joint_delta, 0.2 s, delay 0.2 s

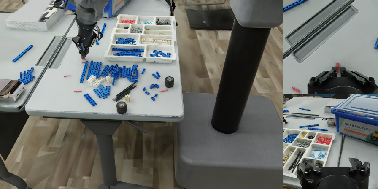R joints -125 68 70 136 31 -27 -25, 290 -334 122, 78 19 -60, 23 -97 -1, 88. L joints 140 77 -66 -72 -121 26 3, 612 59 10, 25 -23 -94, -67 -74 0, 6. Camera 326 934 568, 5 -77 -64, -100 -7 0

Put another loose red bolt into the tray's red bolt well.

L488497498490497506499494
